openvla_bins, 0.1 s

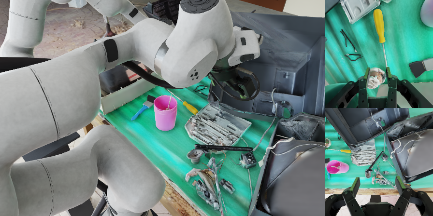R 195 -51 712, 38 40 83, 69 47 -54, 85. L 81 -135 1262, 23 63 74, -87 48 -14, 40. Camera 865, 0 -74 -67

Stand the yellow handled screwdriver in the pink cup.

128 128 128 128 128 128 255 128 130 131 121 125 127 120
